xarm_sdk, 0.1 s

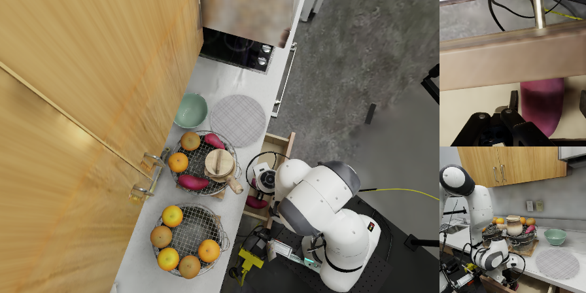R 328 -66 72, -2 -8 -100, -26 96 -8, 63. Camera 353 220 1510, 18 -20 -96, -76 -65 0
arm.set_servo_cartesian([327.7, -65.6, 71.5, -175.7, -2.6, -165.2])
arm.set_gripper_position(612)

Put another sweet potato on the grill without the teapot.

arm.set_servo_cartesian([334.4, -70.2, 51.3, -175.3, -1.2, -166.2])
arm.set_gripper_position(611)
